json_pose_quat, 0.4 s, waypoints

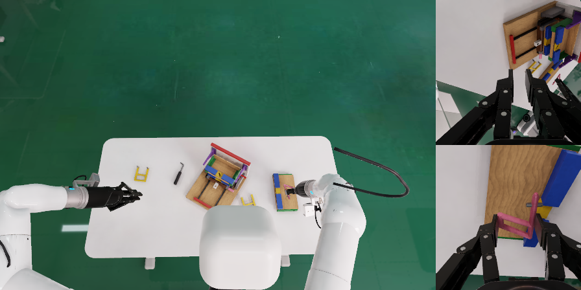R 559 -332 77, 30 11 -95, -27 96 3, 44. L 433 310 293, 31 -53 -79, 65 -49 58, 15. Camera 75 8 1393, 47 1 -88, 4 -100 1
{"right": {"position": [0.559, -0.332, 0.077], "rotation": [0.160, -0.132, 0.978, 0.037], "gripper": 0.044}, "left": {"position": [0.433, 0.310, 0.293], "rotation": [0.323, 0.861, 0.391, 0.033], "gripper": 0.015}}

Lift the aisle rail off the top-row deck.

{"right": {"position": [0.438, -0.336, 0.068], "rotation": [0.158, -0.346, 0.921, 0.086], "gripper": 0.000}, "left": {"gripper": 0.016}}
